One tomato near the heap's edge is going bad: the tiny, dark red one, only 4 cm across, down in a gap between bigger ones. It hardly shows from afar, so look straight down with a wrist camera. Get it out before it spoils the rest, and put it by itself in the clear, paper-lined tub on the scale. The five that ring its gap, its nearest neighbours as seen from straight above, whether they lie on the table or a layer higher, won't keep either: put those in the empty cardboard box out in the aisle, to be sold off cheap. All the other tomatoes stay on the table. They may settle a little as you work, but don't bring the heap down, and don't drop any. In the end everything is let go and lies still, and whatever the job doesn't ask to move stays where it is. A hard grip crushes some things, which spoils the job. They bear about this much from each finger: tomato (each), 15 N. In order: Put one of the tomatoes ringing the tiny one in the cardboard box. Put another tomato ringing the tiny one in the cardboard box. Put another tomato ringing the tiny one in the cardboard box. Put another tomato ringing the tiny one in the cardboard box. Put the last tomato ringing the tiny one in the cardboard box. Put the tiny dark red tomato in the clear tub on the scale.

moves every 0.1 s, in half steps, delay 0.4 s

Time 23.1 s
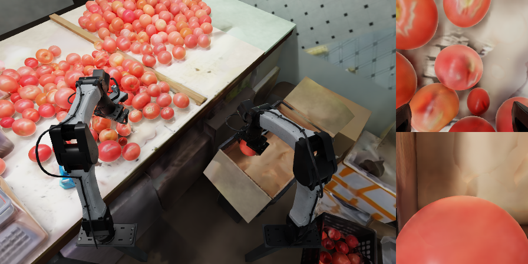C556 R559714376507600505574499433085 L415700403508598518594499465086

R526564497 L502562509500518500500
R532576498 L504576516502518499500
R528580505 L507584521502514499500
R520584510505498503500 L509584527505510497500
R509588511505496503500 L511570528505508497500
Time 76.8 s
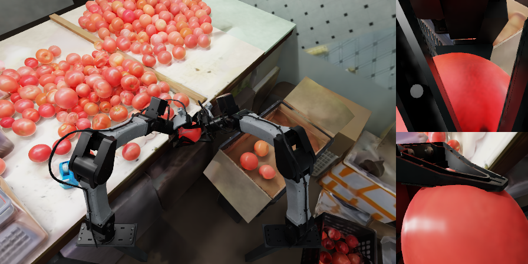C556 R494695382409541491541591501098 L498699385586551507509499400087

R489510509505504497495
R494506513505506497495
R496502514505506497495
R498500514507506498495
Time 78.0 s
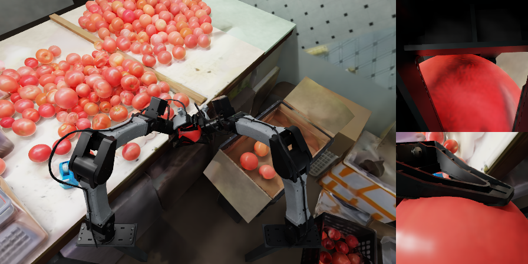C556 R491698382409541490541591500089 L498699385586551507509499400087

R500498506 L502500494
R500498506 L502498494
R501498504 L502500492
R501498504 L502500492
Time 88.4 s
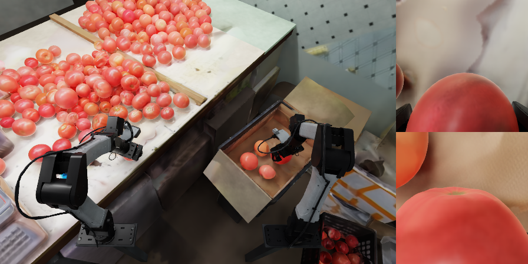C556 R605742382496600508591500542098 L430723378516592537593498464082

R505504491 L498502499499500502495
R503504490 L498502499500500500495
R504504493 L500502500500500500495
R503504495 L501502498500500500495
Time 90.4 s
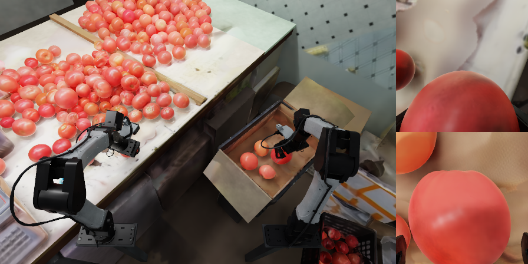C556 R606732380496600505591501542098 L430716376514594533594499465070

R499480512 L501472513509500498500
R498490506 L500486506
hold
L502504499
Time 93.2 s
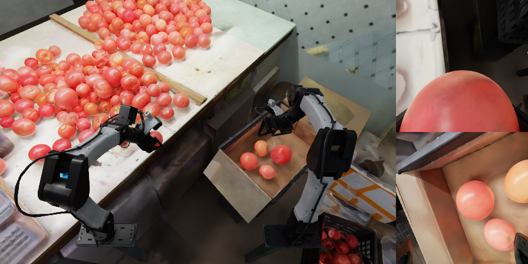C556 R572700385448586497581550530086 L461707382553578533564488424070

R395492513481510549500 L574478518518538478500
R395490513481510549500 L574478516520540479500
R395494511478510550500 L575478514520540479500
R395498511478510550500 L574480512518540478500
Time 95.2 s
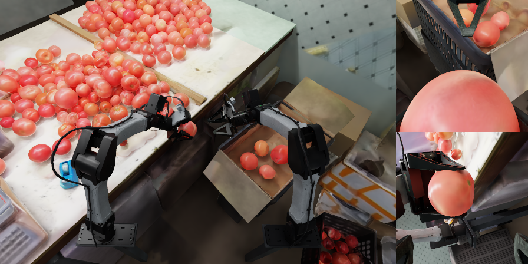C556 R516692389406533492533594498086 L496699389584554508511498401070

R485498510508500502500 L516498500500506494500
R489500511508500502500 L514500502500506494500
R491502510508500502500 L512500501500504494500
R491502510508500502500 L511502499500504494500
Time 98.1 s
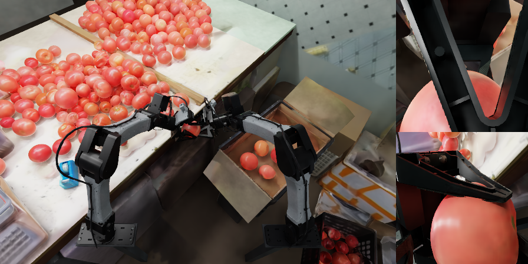C556 R497694387406532492532595504086 L500699390586550506508498400070

R484508500
R482508499
R487504501498502501495
R491500502499502502495
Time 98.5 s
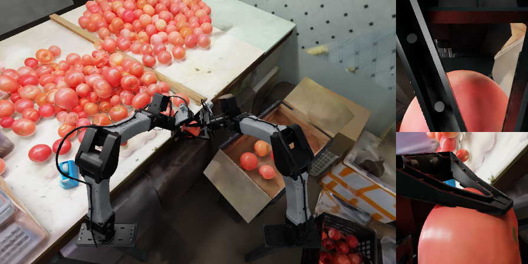C556 R494696387406532493532595502086 L500699390586550506508498400070

R497496503499502502495
R497496503499502502495
R497498503500502500495
R497498503500502500495
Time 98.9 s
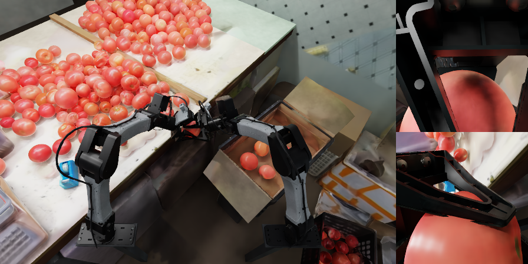C556 R492698386406532492532595502081 L500699390586550506508498400070

R498496501500500500495
R498496501499500502495
R498494501501500502495
R498492499501500502495
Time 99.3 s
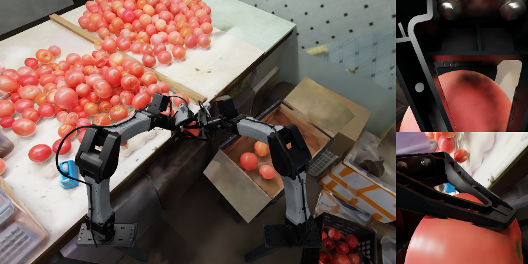C556 R492698386406533493533595501075 L500699390586550506508498400070

R498492499503498503495
R498490499503498503495
R498492499503498503495
R498492499503498503495
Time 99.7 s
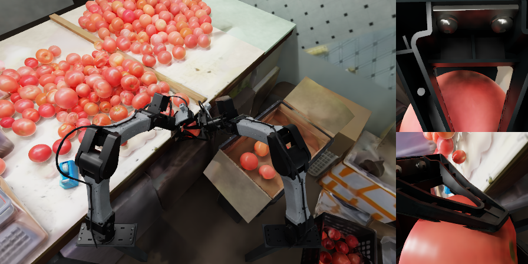C556 R492699387406533493533594500069 L500699390586550506508498400070

R498492499503498503495
R498492499503498503495
R498492499503498503508
R498492499
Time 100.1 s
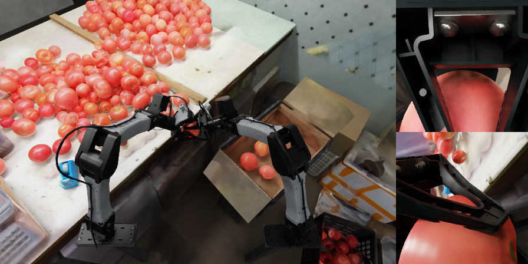C556 R492699387406533493533594500065 L500699390586550506508498400070

R498492499
R498494499
R498494499
R500494500
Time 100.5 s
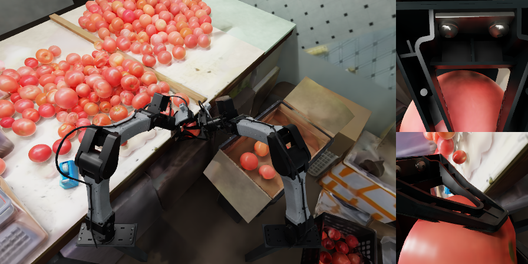C556 R492699387406533493533594500064 L500699390586550506508498400070

R500494500
R500494500
R500494500
R501496498
R500496500
R500496500
R501496498
R500496500
R500496500 L501502498500500500517
R501496498 L501502498500500500517
L501502498500500500510
R502504501495504497500
R502506501495504495500
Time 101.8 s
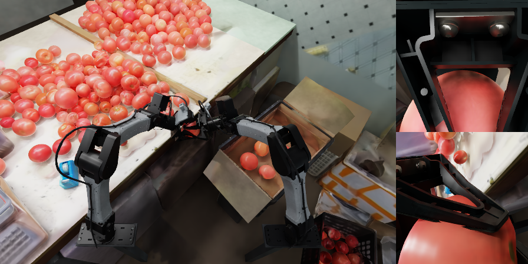C556 R492698387406532493532595501064 L500698390586550506508498400073

R502506501495504495500
R526506503495504495500 L484498500
R548506505495504495500 L467494499
R572506509497506487500 L449490499499496502495
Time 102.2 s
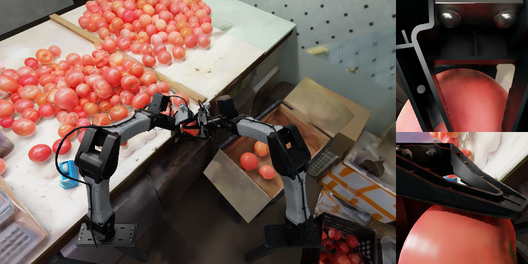C556 R491697387405530492530595504064 L500699390586551506508498400086

R592504511498508483500 L433488496497492503495
R601502509501510473500 L425492494494486509495
R602502507504510468500 L426498490491482512495
R596506505504510462500 L428506491488476515495
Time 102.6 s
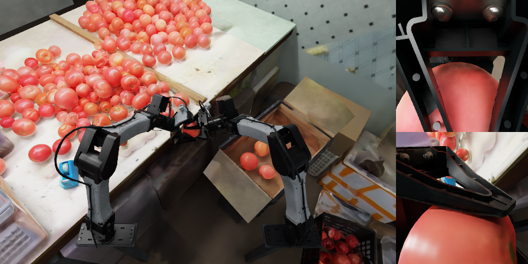C556 R494699387406532492532595502064 L498699389586551506509498400085

R594506507505510458500 L425514492487470519495
R595508507506510456500 L422520496484464522495
R600508506504510454500 L419520499483460524495
R602508507504512454500 L418520503483460524495
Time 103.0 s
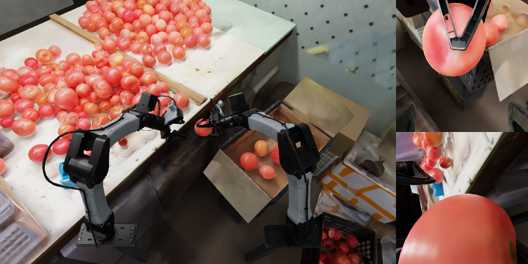C556 R509700391410544498544590501064 L487696388584553512517496401078

R604508505502512453500 L417522502483460524495
R605508503502512453500 L415524500481458524495
R605508503502512453500 L414526497481458524495
R607506504502512453500 L414524495481458524495
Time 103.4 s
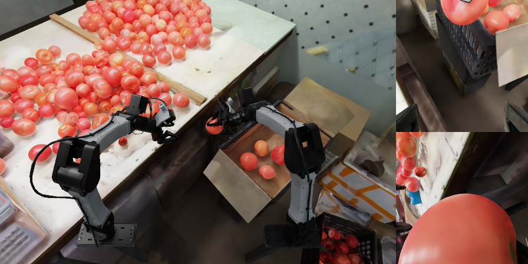C556 R521702395420560504560580501064 L477696387577560521532492406071

R607506504502512453500 L414522497481458524495
R607504504503512451500 L412522495481458524495
R609504505503514451500 L412524495479458525495
R609504503501514451500 L411526492479458525495
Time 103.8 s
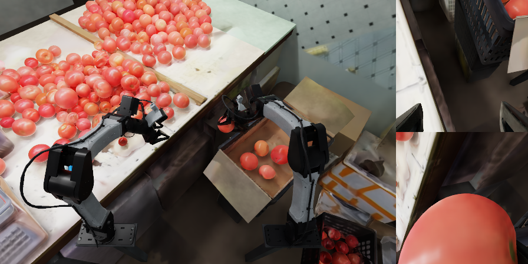C556 R535705398434575510575566499064 L466697386567568531549490414064

R611504503500514452500 L411526491479458525495
R613504504500514452500 L409522490481458524495
R613508504501514451500 L408520488481458524495
R613512502499514450500 L408520488479458523495
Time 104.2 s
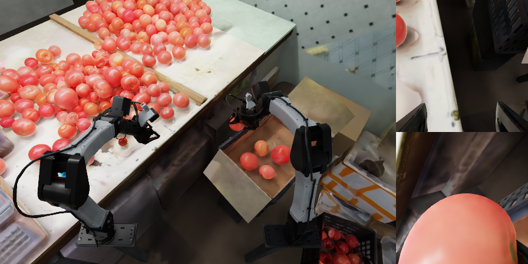C556 R548706401451586516587550496064 L455698386554576537565490425058

R612516501499514450500 L409522486479460525500
R613518504499516450500 L411520486479460525500
R615522504497516449500 L409514490481460526500
R615524504497516451500 L409508492485462523500
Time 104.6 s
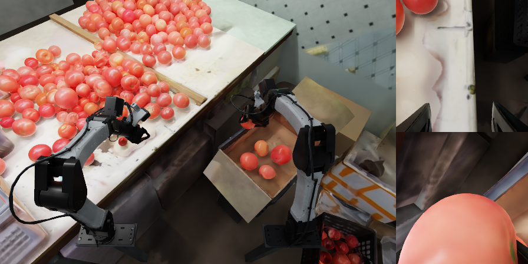C556 R561707405470593522594532492064 L444699385541582540579491439051

R612528506496514455500 L410502494488464522500
R589528499493512465500 L431500496491474518500
R581532499492508475500 L439498496494482515500
R572532501493504481500 L445496497497490512500
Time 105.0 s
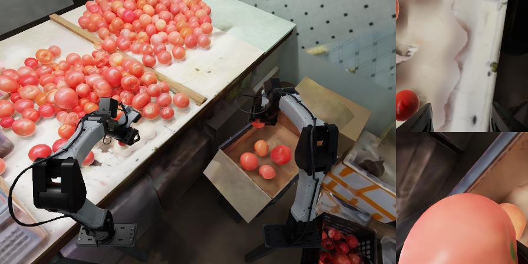C556 R574708408489596526598515487064 L433702383526589538588494454050

R570530500493504486500 L442496499497492510500
R563528498493504488500 L453496498498496508500
R555528496491504487500 L461496498498500508500
R545526494491502489500 L469496498498502506500
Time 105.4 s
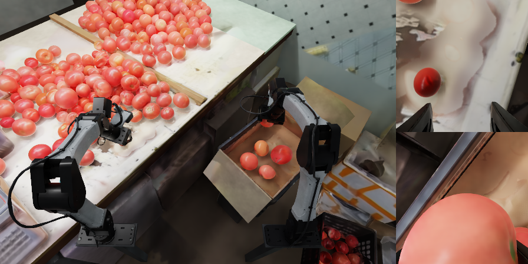C556 R583710409499596527599506485064 L425703382519591537593496463050

R541526494491502489500 L471496498498502506500
R541524493491504489500 L473496499
R541524493492504492500 L477496500
R539524492492504492500 L477496500
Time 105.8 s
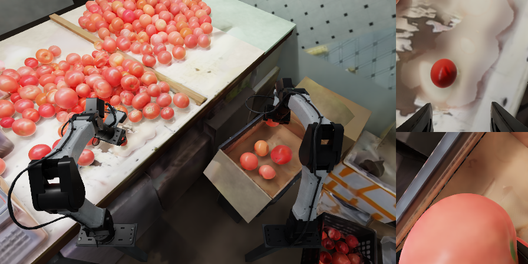C556 R589711411500596528599505484064 L420703382517591537594497466050

R539524492492504492500 L477496500
R532524490490504491500 L482496499
R526524488489504493500 L485496500
R522520487491504494500 L489496501
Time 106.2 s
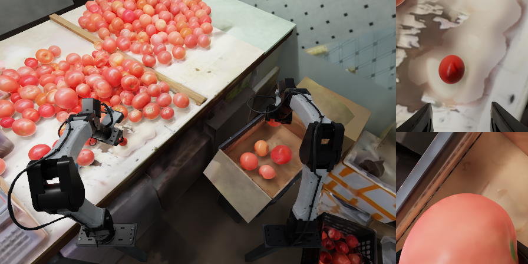C556 R592712412501596528599504484064 L417703382516591537594498465050

R521518485491504494500 L489496501
R521518485491504494500 L489496501
R521518485489504493500 L491498502
R519518484489504493500 L494502500
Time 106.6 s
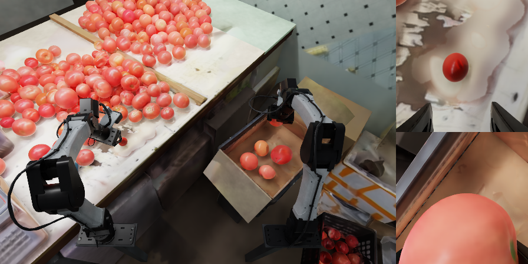C556 R594713412501596528599503484064 L416703382516591538594498465050

R514516485491504494500 L496506499
R508510488493502496500 L496508499
R504504493 L496508499
R502502494 L496506499
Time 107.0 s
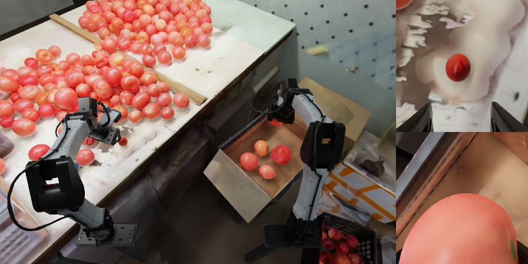C556 R596714412502596527599502484064 L415702382516591538593499464050

L498502499
L498502499
hold
hold
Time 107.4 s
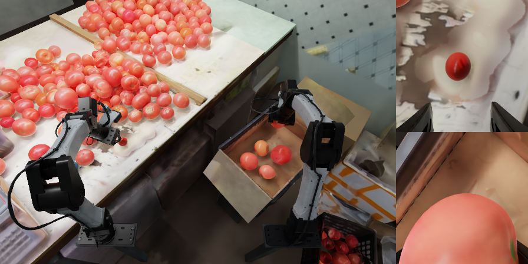C556 R597715411504597524599500483064 L415702382516592537593498464050

R507520504 L502520507
R517540507 L505538514
R525562509 L509560521
R529580506 L512574526
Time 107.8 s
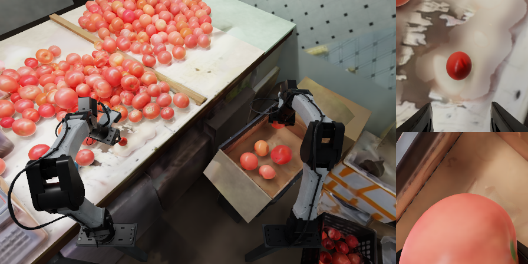C556 R597715410504597523599500483064 L414702382515592537593499465050

R524588504 L513574530
R514588508 L515568537
R503584511506496502500 L513556535508498500500
R499582512508496502500 L512548532508498500500
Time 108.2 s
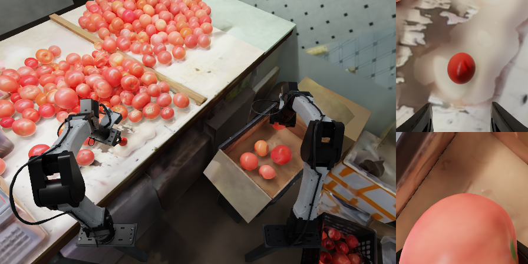C556 R601722411505597523598499481064 L414710383515593534594498465050

R495572511508496502500 L511540528506498500500
R495560511506496502500 L510538525506498500500
R495548509506498502500 L511536520
R494542507506498502500 L512536518
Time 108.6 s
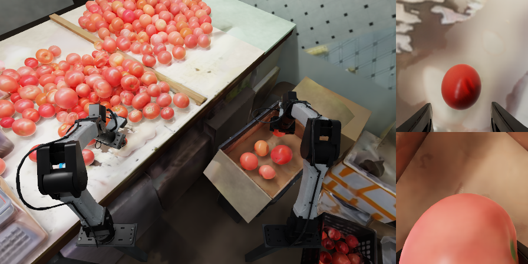C556 R603734411505598521598499481064 L416719387515593534593498464050

R493530502506498502523 L509526511502498499495
R494522500503498503523 L509516506502498499495
R494516498501498502512 L506510502502498499495
R492516490 L506508500502498499495
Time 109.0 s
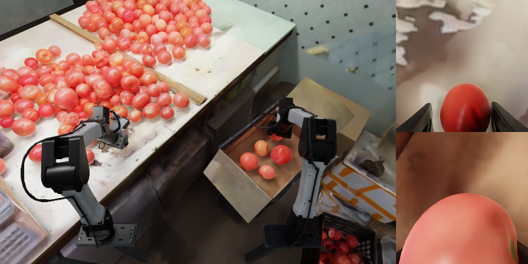C556 R603743412506597523598499482064 L416725390514592536593499464050

R493518488 L506508500501498498495
R492518485 L507508498501498498495
R492518485 L507506498501498498495
R493516486 L504506499501498498495
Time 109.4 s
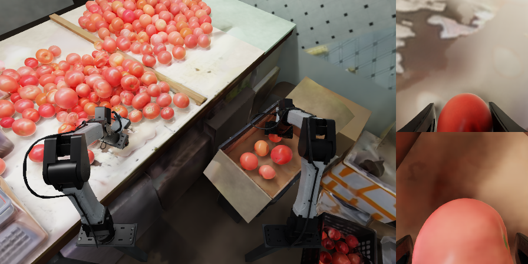C556 R604744413506596526598499482086 L417726391514592536593500464043

R496510493 L502502499500500500495
R495506497 L502500499500500500495
R497504497 L502500499500500500495
L502500499500500500495
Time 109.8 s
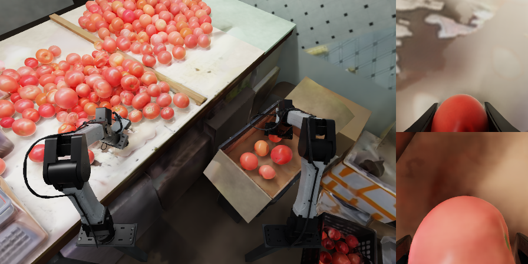C556 R603745412506597525598499482086 L417727391514592537594499465037

L501500498500500500495
hold
hold
L501500498498502499508
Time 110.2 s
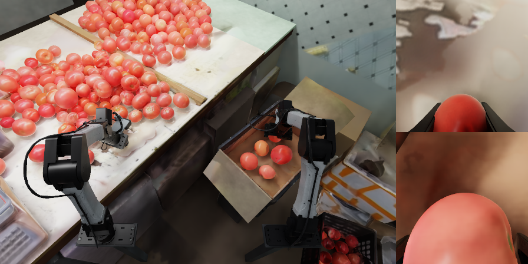C556 R603746412505597524598499482086 L417727391514592537594499466032

R500484500 L501484498
R500468500 L501466498
R500446500 L501446498
R501424502 L500426500
R501406511 L501414504
